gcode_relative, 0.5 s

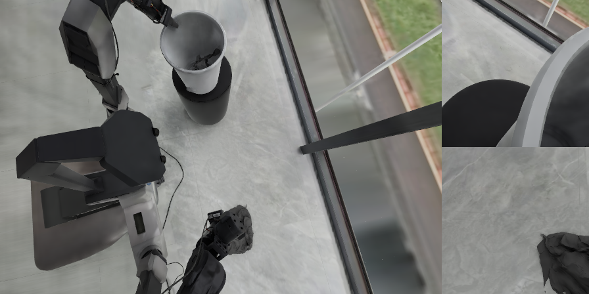R 289 -261 594, 25 -1 -97, -3 -100 0, 54. L 334 455 729, 53 10 -84, 49 -85 20, 12. Camera 331 -94 1205, 5 16 -99, 95 -31 0

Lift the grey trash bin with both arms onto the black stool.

T1 G91 G1 X0.0 Y0.0 Z0.0 A0.0 B0.0 C0.0 S55.2
T2 G91 G1 X-2.0 Y46.4 Z-6.7 A0.0 B0.2 C4.6 S0.0
